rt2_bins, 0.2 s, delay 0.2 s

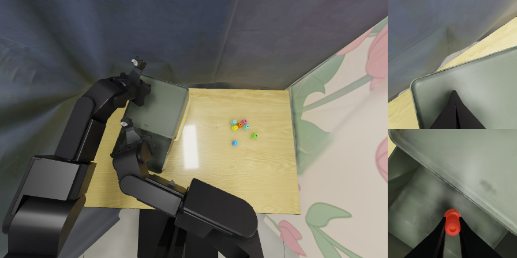R 589 55 187, 33 10 -94, 32 -95 1, 18. L 788 38 226, 47 -35 -81, -60 -80 -1, 0. Base. Camera 559 -136 752, 14 1 -99, 0 -100 -1

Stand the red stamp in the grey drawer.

0 127 128 126 129 129 128 244 128 128 128 128 128 128 255 128 128 128
